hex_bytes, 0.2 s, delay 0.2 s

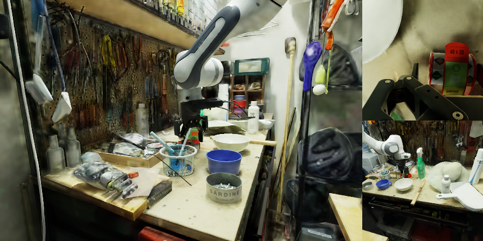R 39 221 747, 4 100 1, -85 4 -52, 77. Camera 253, 0 17 99, 100 2 0

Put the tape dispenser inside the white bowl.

8008008008077FA7FC9F9
